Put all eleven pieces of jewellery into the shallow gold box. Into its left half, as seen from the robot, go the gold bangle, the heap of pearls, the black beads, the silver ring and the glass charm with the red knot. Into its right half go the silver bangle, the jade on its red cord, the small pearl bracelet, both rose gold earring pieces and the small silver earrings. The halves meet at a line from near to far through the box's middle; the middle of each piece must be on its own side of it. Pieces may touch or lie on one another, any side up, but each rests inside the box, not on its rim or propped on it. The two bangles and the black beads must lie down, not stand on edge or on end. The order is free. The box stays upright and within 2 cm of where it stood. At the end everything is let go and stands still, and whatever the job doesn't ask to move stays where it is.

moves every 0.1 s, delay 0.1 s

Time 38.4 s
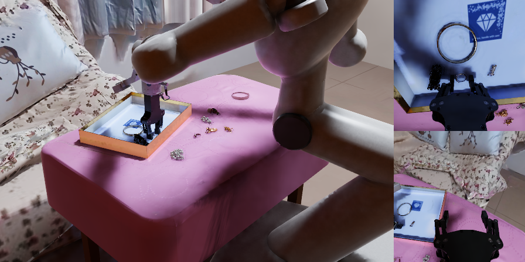C529 R485626634422557524528498596070e608618605 L467675565500600499554501584032e482584490

L503465489505508506519e491493464
L512467476507517508518e492491448
L524483459502529502511
L530496451497539497500
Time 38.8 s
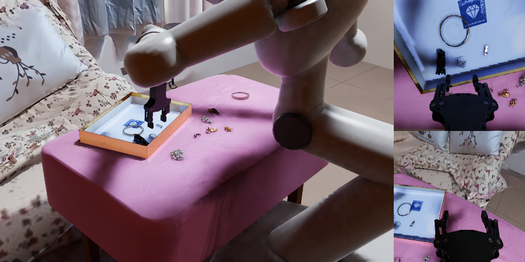C529 R485626634422557524528498596070e608618605 L472663557494600507574500567049e479581477

L526500453494540497500
L524501457494538498500e497482477
L518502469496526499500e494477487
L509502476496515500500
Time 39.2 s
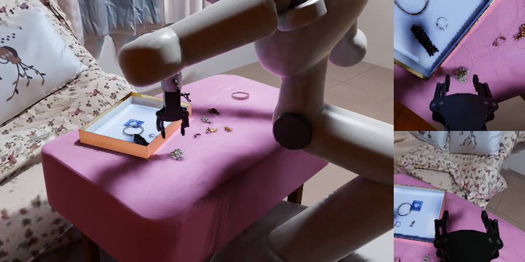C529 R485626634422557524528498596070e608618605 L483664540500600501598500521050e478576466

L503501489498507500500
L500500496
hold
hold
